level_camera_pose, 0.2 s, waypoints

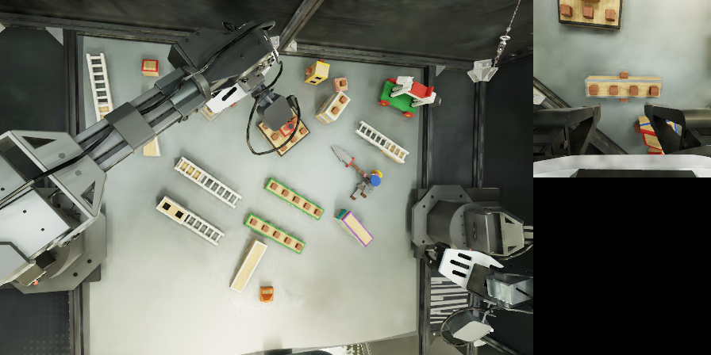R 470 514 -174, -1 100 -1, 94 1 -35, 34. L 75 613 163, 2 100 1, -71 2 -70, 49. Camera 711, 24 97 -4, 97 -24 0
R617629207499600499594501465034 L519653291502600501429502430049

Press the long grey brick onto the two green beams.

R617628207499600499594501465036 L519658290500600500429500429050
